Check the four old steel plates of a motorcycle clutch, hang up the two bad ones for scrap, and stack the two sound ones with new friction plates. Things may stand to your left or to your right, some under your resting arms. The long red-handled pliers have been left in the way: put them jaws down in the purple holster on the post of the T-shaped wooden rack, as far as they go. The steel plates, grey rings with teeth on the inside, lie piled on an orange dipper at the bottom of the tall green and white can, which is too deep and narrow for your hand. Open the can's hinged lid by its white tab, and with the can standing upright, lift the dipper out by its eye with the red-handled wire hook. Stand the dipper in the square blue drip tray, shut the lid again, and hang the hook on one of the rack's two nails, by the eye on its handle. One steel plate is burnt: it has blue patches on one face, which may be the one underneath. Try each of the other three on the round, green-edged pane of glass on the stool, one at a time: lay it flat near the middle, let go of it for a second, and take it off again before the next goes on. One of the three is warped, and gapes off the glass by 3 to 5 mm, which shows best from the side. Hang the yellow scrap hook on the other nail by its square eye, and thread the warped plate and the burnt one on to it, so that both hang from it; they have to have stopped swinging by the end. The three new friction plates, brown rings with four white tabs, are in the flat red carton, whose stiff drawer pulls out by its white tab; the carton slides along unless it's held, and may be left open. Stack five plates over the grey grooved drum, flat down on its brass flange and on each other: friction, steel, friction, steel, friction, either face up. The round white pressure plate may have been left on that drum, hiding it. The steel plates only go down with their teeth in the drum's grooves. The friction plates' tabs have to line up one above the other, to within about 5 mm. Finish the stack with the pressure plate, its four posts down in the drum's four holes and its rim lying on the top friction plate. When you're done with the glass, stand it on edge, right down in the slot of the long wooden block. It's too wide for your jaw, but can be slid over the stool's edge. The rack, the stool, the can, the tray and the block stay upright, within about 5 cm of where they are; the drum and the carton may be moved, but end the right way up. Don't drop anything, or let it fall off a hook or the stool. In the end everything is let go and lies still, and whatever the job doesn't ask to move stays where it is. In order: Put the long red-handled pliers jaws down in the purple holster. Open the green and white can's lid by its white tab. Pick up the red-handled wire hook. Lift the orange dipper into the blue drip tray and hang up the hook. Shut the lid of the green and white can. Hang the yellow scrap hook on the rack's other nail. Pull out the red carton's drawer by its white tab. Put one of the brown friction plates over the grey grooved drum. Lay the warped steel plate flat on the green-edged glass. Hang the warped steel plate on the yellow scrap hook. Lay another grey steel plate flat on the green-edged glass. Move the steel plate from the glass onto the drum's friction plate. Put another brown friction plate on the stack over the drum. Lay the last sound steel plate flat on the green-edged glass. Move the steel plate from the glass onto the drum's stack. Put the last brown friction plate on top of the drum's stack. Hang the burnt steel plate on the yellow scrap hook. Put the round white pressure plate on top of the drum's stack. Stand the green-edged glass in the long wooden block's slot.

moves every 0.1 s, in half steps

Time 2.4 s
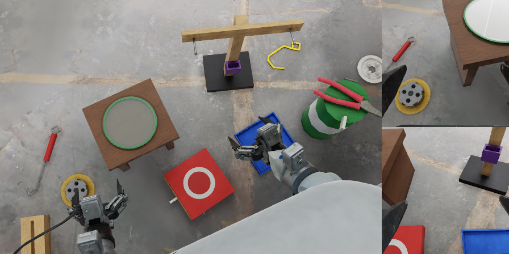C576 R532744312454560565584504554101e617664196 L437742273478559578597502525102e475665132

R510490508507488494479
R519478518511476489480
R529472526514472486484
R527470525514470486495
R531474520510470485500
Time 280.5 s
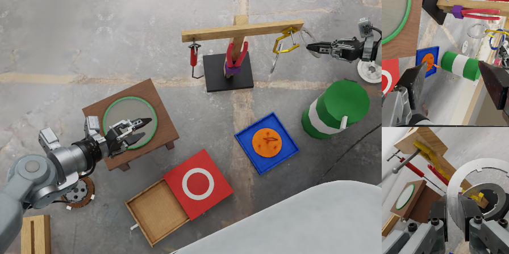C576 R575727362408533523540563567014e641637284 L471728307569553549535416541059e388645195

hold
hold
hold
R485514499
R470526495502500501490
R460530493
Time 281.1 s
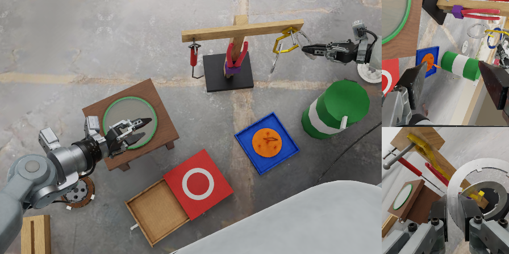C576 R572731362409533524540562567014e640639284 L471728307569553549535416541059e388645195

R462530492501500503490
R476516495
R485518499
R491524501
R488526498
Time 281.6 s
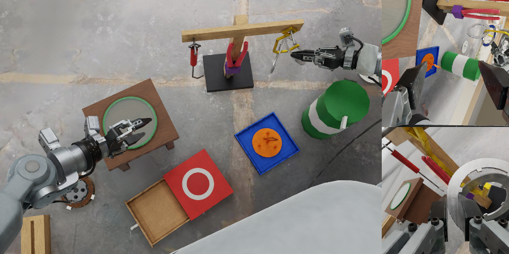C576 R567737361408532524539562568014e637645285 L471728307569553549535416541059e388645195

R494520500
R499514504
R501514503
R502514501
R502514501
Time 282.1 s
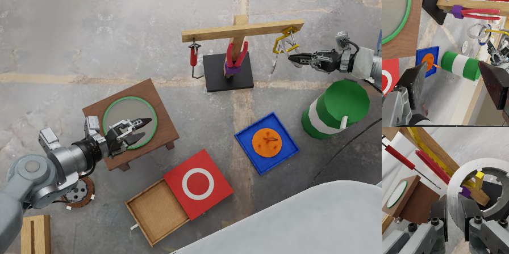C576 R566741361408532524539562568014e635649285 L471728307569553549535416541059e388645195

R502514501
R499510502
R499504502
hold
hold
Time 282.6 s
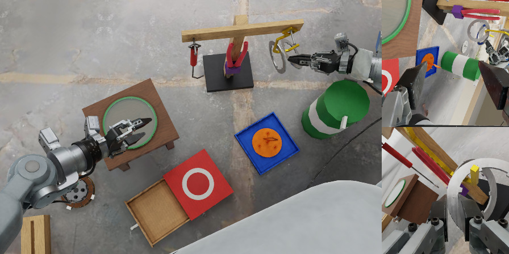C576 R567743361408532524539562568014e634650285 L471728307569553549535416541059e388645195

hold
hold
hold
R500500500502500501514
R500500500502500501511
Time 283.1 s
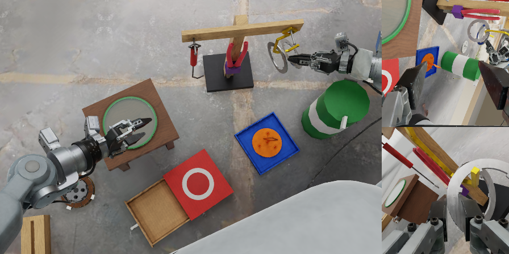C576 R566743361408531524539562568018e634651285 L471728307569553549535416541059e388645195

R500502500500500500508
hold
hold
hold
hold
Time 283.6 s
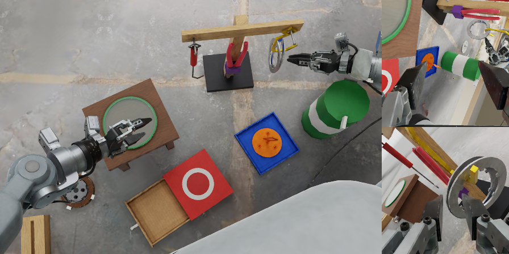C576 R567743361408531524539562568023e634651285 L471728307569553549535416541059e388645195

hold
hold
hold
hold
hold
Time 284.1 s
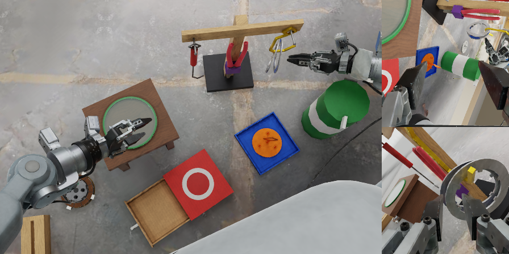C576 R566743361408531524539562568023e634651285 L471728307569553549535416541059e388645195

hold
hold
hold
hold
hold
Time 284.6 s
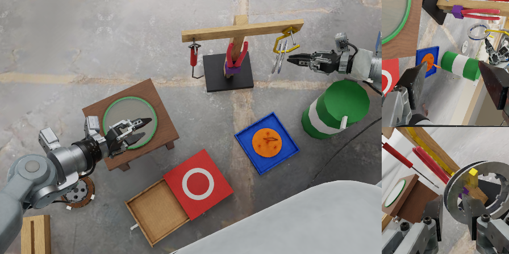C576 R566743361408531524539562568023e634651285 L471728307569553549535416541059e388645195

hold
hold
hold
hold
hold
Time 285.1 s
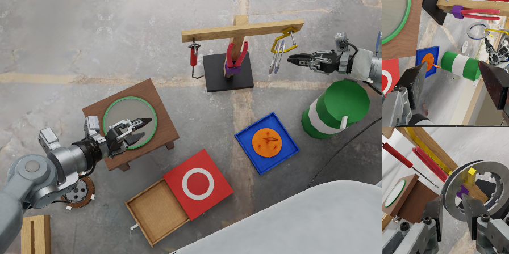C576 R566743361408531524539562568023e634651285 L471728307569553549535416541059e388645195

hold
hold
hold
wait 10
R515490499
R530480499
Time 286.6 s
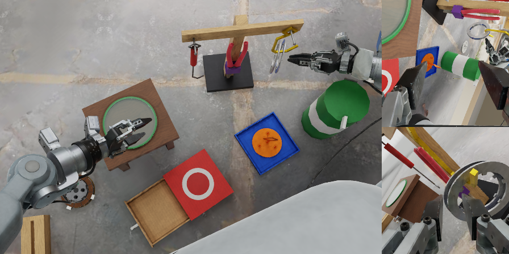C576 R568742361408531524539562568023e635650285 L471728307569553549535416541059e388645195

R548474503
R554474505500502496500
R563492520499510485516
R566508529500516477516
R535508515499510485512
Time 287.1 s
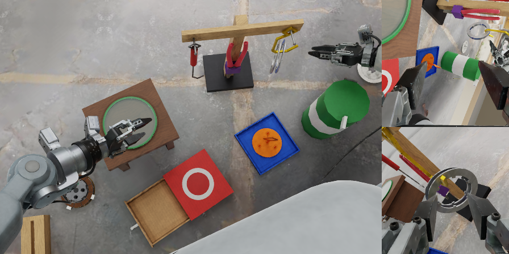C576 R581740365413540530549557565036e639642284 L471728307569553549535416541059e388645195

R530510516500512483500
R544520530501518475500
R536510518500512483500
R531514514497512484500
R547528522498516476500
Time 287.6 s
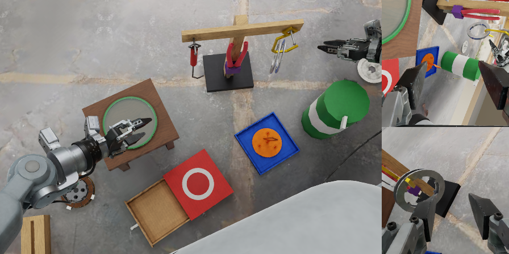C576 R591743372426553540566548558039e642634283 L471728307569553549535416541059e388645195

R535516515500512483500
R533522508497512484500
R550534510495518479500
R541524509496514483500
R537528503495514485500
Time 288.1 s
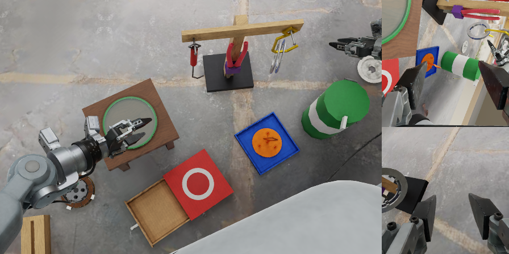C576 R604750377444567549582535546039e643630283 L471728307569553549535416541059e388645195

R549540506494518483500
R544536502495516485500e504506491
R544538497495516485500
R548544497495518485500
R548542499494518487500
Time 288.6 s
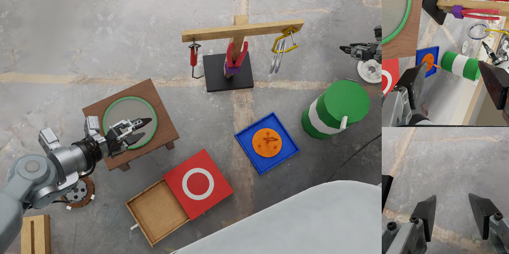C576 R615759379461575553591525532039e643631282 L471728307569553549535416541059e388645195

R550546497492518486500
R556548498493520485500
R554546499495520485500
R553548496492520486500
R555548497492520486500
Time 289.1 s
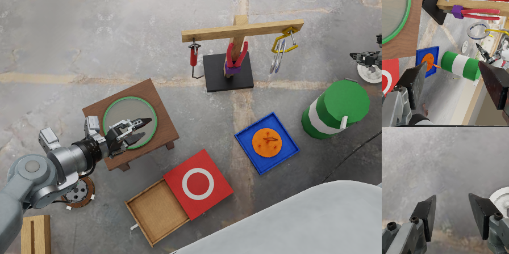C576 R630772378483583553598513512039e641638282 L471728307569553549535416541059e388645195

R551542500494518487500
R534526500496510492500
R527520502498508493500
R530522501496510492500
R525524497496510494500
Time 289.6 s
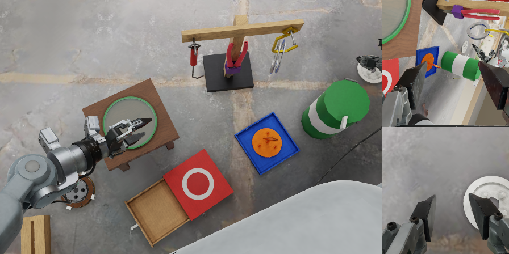C576 R638780378494586551600505502039e639644282 L471728307569553549535416541059e388645195

R522516500498508495500
R519512501498506495500
R515512499500504496500
R513510499500504496500e496516492
R513510499497504497500
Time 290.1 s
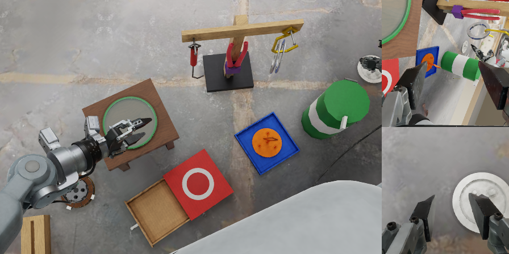C576 R642783378500587550600501497039e638647282 L471728307569553549535416541059e388645195

R513510499499506497500
R515508499500506496500
R506504502
hold
hold
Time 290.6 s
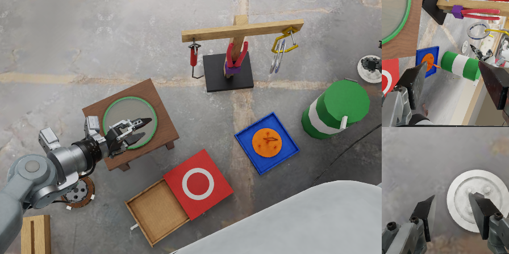C576 R644784378503587549600499495039e637650282 L471728307569553549535416541059e388645195

hold
hold
R500512500500500500494
R500526500500500500494
R496538499499500502487
R501540498500500500490
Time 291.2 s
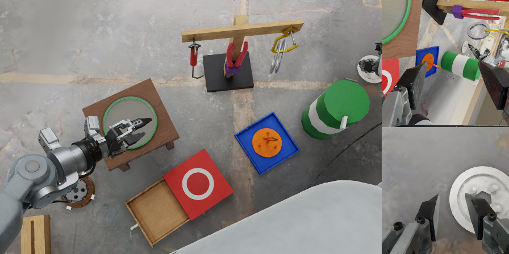C576 R643790378502587550600500495029e634654282 L471728307569553549535416541059e388645195

R505528498500500500493
R505522498
R506520500
R503522499
R503518499
